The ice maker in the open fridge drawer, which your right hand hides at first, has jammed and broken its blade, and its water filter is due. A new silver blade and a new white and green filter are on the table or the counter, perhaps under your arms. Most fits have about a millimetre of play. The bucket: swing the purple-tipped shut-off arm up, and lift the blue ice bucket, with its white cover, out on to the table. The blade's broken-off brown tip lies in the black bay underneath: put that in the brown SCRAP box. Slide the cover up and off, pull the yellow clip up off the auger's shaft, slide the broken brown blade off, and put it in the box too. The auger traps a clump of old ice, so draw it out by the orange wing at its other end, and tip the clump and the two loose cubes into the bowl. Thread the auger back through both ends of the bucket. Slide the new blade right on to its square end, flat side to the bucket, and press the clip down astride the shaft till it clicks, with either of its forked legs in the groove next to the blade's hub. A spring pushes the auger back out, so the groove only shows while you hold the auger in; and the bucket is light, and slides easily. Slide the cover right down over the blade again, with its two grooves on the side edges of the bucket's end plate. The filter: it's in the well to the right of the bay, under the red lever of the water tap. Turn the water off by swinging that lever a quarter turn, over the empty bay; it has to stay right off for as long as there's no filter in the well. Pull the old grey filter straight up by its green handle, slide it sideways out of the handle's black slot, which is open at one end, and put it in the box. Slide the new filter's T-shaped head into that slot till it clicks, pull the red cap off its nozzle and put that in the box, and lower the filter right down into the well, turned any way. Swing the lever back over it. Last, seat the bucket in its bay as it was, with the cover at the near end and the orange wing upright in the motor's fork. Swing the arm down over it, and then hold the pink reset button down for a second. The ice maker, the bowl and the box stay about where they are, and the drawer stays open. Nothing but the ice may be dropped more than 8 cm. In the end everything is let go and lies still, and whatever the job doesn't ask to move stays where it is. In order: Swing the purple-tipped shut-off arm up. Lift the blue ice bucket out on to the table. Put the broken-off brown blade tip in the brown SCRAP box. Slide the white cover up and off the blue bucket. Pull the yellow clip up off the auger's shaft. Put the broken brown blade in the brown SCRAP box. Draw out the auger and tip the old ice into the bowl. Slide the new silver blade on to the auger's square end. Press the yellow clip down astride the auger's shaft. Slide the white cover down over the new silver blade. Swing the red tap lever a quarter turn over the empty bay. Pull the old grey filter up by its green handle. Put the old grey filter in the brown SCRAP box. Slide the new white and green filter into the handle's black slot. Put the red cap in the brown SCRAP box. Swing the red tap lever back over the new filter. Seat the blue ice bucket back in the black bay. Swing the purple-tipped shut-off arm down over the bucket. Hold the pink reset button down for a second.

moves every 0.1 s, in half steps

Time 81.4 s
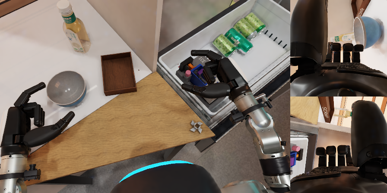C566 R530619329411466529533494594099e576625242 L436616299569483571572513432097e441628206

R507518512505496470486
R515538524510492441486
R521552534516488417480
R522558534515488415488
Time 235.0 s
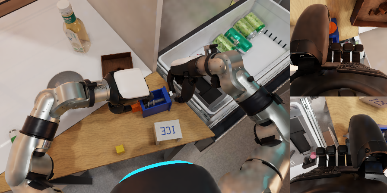C566 R518648319444570455462526589019e569606278 L490639307526596495408524468038e437606259

R488502497 L497510497
R486502497 L497508497
R489502495 L497510497
R491502496 L497510497
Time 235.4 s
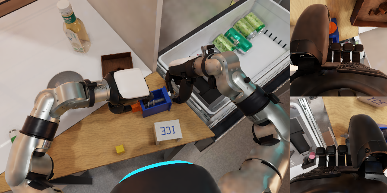C566 R517648319445571456464527589019e569606278 L490639307526596495408524468038e437606259

R491502496 L497510497
R493502496 L497510497
R493502496 L497510497
R493502496 L497510497
R493502496 L497510497
R493502496 L497510497
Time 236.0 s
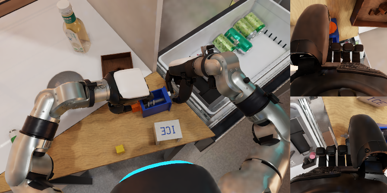C566 R517648319445571457464527589019e569606278 L490639307526596495408524468038e437606259

R493502496 L497510497
R496500499 L497510497
R498500500500500500500 L497510497
R498500500500500500523 L497510497
R498500500500500500523 L497508497
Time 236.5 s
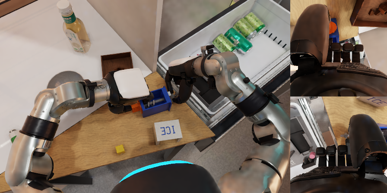C566 R517648319445571456464527589024e569606278 L490639307526596495408524468038e437606259

R498500500500500500513 L497510497
R498498500500500500506 L497510497
R498498500500500500505 L497508497
L497510497
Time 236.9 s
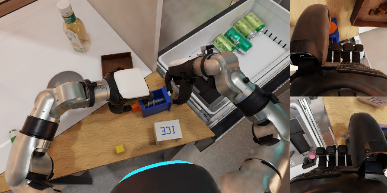C566 R517648319445571456464527589029e569606278 L490639307526596495408524468038e437606259

L497510497
R506472501 L497508497
R514446503 L497510497
R523426491503490505505 L497510497
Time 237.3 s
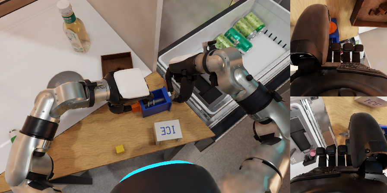C566 R518642319446571456462526589030e569604278 L490639307526596495408524468038e437606259

R532426479504482509505 L497508497
R529432441506464516506 L497510497
R520438412507446522505 L497510497
R502458383508432525506 L497508497
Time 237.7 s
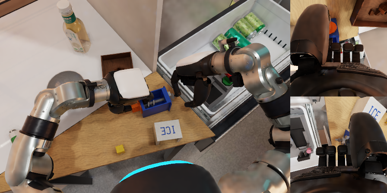C566 R522633310449568448446522581031e574601273 L490639307526596495408524468038e437606259

R486470371510426525506 L497510497
R476486364511424521507e529500449 L497510497
R471494365514424518506e520502462 L497508497
R453506373521422513505 L497510497
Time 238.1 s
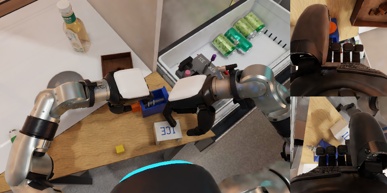C566 R517631284471567432411507545034e579602266 L490639307526596495408524468038e437606259

R439514380526422513505 L497510497
R419524412535426509505 L497508497
R408536440542432504500 L497510497
R397542468549442502500 L497510497
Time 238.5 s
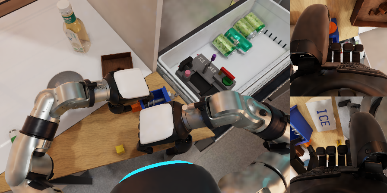C566 R501632269494584446400492498035e571606275 L490639307526596495408524468038e437606259

R396548481553452501500 L497508497
R398550489562464501500 L497510497
R399550494567470502500 L497510497
R438538499543486500500 L497510497
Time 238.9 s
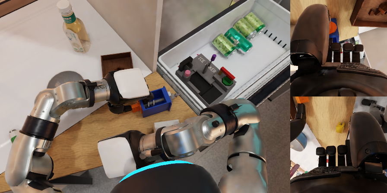C566 R482638265501598481406494467035e551608288 L490639307526596495408524468038e437606259

R479526509519500497500 L497510497
R504516516503508495500 L497510497
R504510509500506498500 L497510497
R502508507 L497510497
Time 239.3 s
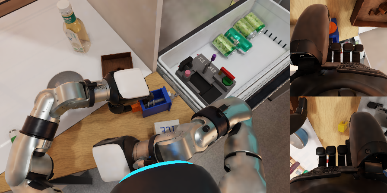C566 R481640266502599486406497467035e548608289 L490639307526596495408524468038e437606259

R502506507 L497510497
R501504504 L497508497
R501504504 L497508497
R501504502 L497510497
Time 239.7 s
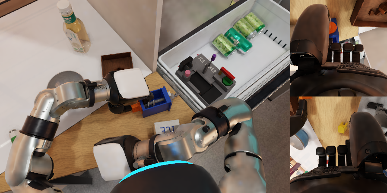C566 R481640266502599486405497469035e548608289 L490639307526596495408524468038e437606259

L497508497
L497510497
L497508497
L497510497
R490506516 L497510497
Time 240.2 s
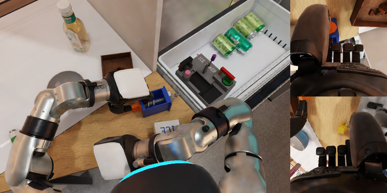C566 R481641267502599486405497469035e548609289 L490639307526596495408524468038e437606259

R482512531 L497510497
R475518543500502498505 L497510497
R474520545500502498505 L497510497
R483512529 L497510497
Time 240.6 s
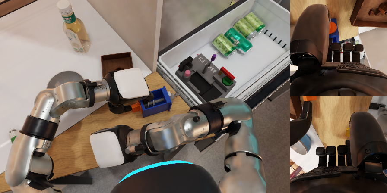C566 R478644274503599485404499471035e548609289 L490639307526596495408524468038e437606259

R491504512 L497508497
R496508501 L497510497
R495518497 L497510497
R497528497 L497508497
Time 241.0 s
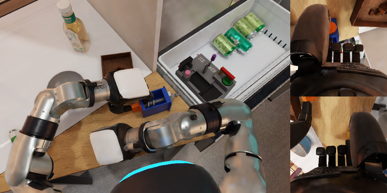C566 R477647275503599485404499471035e548610288 L490639307526596495408524468038e437606259

R497530497 L497508497
R497518497 L497510497
R497506497 L497510497
R495498497 L497510497
